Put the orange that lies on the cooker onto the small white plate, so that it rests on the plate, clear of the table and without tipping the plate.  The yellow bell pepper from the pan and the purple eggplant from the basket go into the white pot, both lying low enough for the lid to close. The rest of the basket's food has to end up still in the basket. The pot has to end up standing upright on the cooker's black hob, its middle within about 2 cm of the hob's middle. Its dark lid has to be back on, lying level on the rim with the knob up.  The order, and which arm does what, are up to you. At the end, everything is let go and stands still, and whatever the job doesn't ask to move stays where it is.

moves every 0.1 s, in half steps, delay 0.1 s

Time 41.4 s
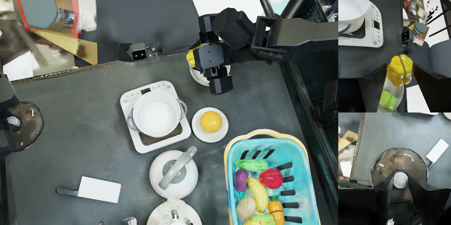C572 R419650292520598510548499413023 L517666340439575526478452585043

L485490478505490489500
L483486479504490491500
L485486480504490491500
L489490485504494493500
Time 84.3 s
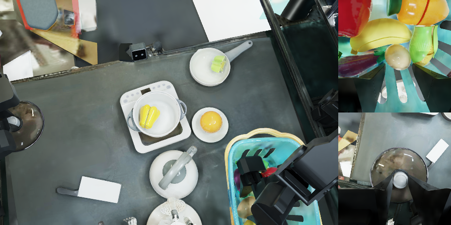C572 R419650292520598510548499413023 L549685248473593473520478404048

L498510500
L500508500
L500506500
L500506498
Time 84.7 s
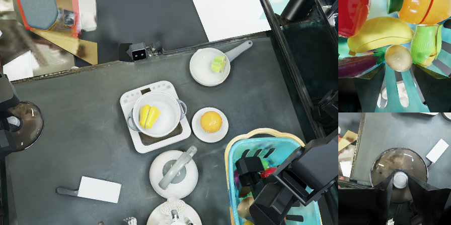C572 R419650292520598510548499413023 L548687248473593474520479404048

L499508498
L500508498
L500506498
hold
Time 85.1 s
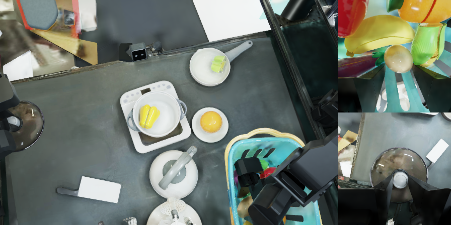C572 R419650292520598510548499413023 L548688248473593474520479404048

hold
hold
L502500500500500500495
L502500500500500500495
L500500500500500500492
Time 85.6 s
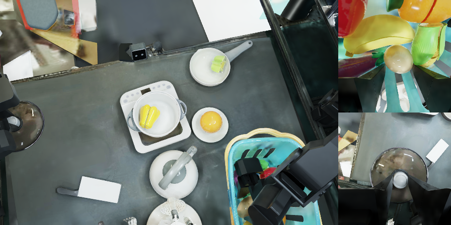C572 R419650292520598510548499413023 L548688248473593474520479404047

L500502500500500500492
L500500500500500500495
L502500500500500500492
L500500500500500500495
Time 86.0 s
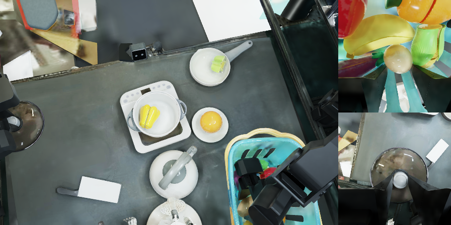C572 R419650292520598510548499413023 L548688248473593474520479404040

L502502500500500500495
L500498500500500500506
hold
hold
hold
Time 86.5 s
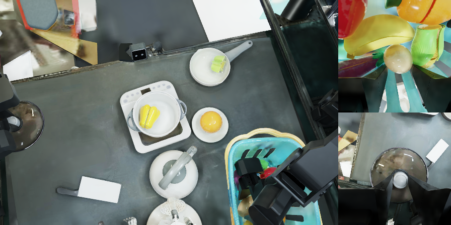C572 R419650292520598510548499413023 L548688248473593474520479404039

hold
L500492500
L500482502
L501474502500500498500
L503470503501500496500
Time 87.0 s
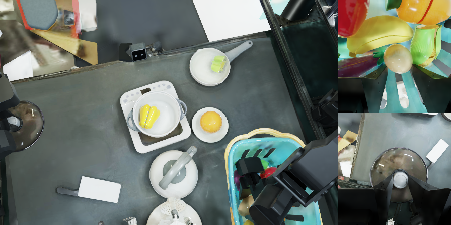C572 R419650292520598510548499413023 L548686248473593474520479404039

L511468507508500485500
L516466510515498475500
L518472509516498471500
L522484510515498473500
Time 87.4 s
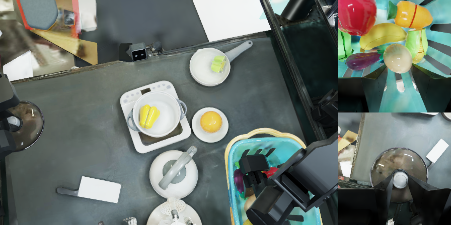C572 R419650292520598510548499413023 L551680249485597480518483403039

L517492506511500480500
L516496508508500484500
L516500508508500484500
L516500508508500484500
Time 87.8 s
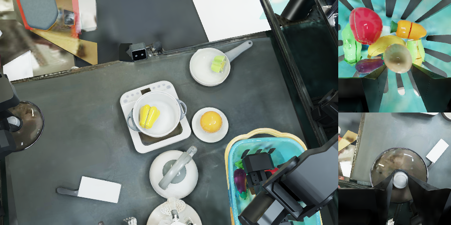C572 R419650292520598510548499413023 L555678251499599488516488402039

L515498506508500485500
L509500504505500489500
L507502504504500491500
L510502502504500493500
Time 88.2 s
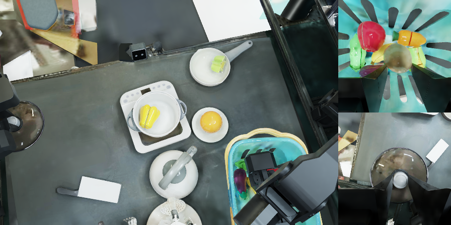C572 R419650292520598510548499413023 L557678252508599492515491402039

L511502505504500493500
L509502504504500493500
L507502504502500492500
L508502502502500492500
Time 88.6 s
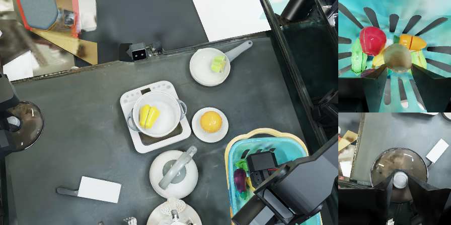C572 R419650292520598510548499413023 L559678253514599494515492401039

L507502504504500493500
L507502504504500493500
L505500503
L506502501501500496500
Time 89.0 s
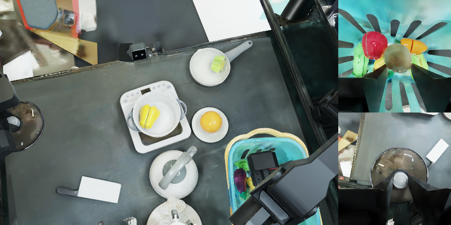C572 R419650292520598510548499413023 L560679253518598496514494401039

L508504502503500497500
L507506504503500495500
L506506501
L506504501501500496500
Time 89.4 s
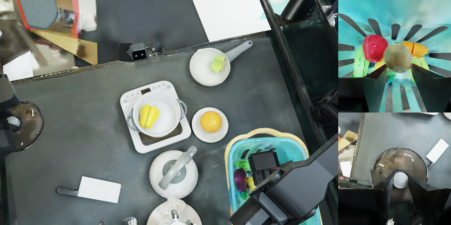C572 R419650292520598510548499413023 L562680254521598498514495401039

L503504503
hold
hold
hold
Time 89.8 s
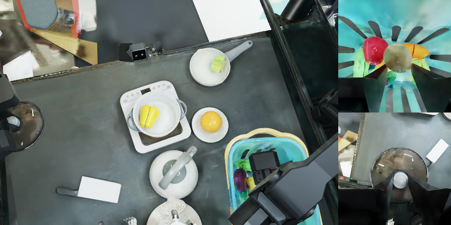C572 R419650292520598510548499413023 L562680254523597498514495401039

hold
L498504500
L500508500
L500510500
L500508500
L498504500
L500504500
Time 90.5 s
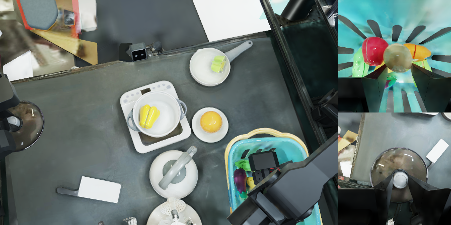C572 R419650292520598510548499413023 L563681254523597499514495401039

L502504500500500500514
L502504500500500500507
hold
L498500500500500500494
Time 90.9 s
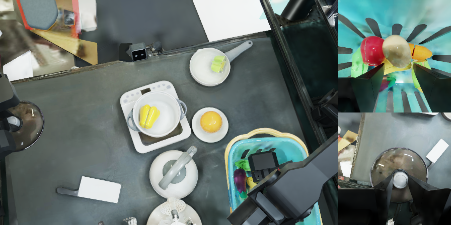C572 R419650292520598510548499413023 L563682254523597498514495401046

L498500500500500500506
hold
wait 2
L498482501503500505500
L493466502506500510500
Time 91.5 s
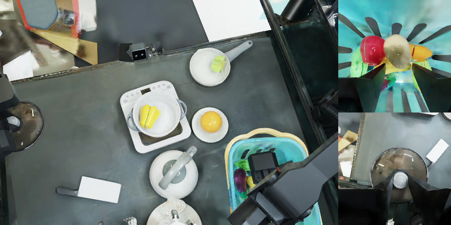C572 R419650292520598510548499413023 L562682254523597498514495401047

L484464506512498519537
L476472513518498527537
L474486512516498527524
L479494511513498522500
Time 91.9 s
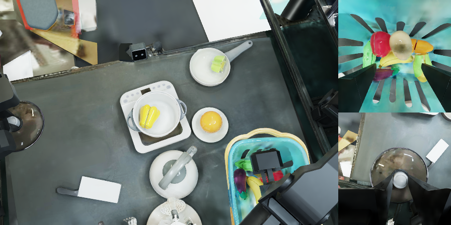C572 R419650292520598510548499413023 L559676256509599508515506401084

L485500511512498517500
L486498507509498515500
L488502507507498512500
L488502507508498510500
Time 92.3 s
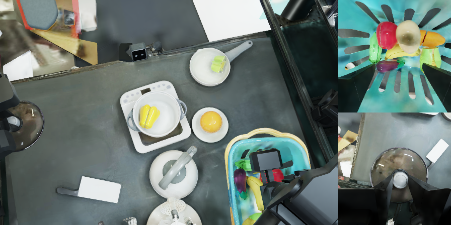C572 R419650292520598510548499413023 L556676257497599515516515402085

L490502508508500510500
L490502506506500510500
L490504506506500510500
L490504506506498510500
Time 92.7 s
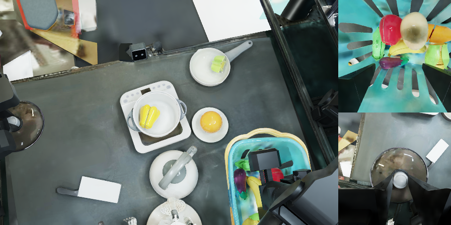C572 R419650292520598510548499413023 L554677259490598520516521403085

L495502505504498507500
L495502505503500505500
L495504505503500505500
L494506507505500505500
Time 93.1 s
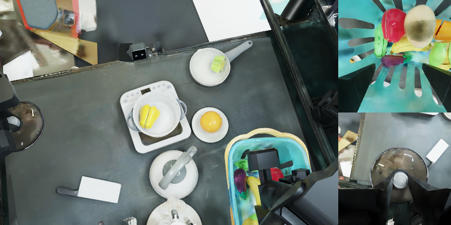C572 R419650292520598510548499413023 L552677260485596522516524404085

L495504505505500505500
L495506505505500505500
L493506504505500505500
L493506504505500505500
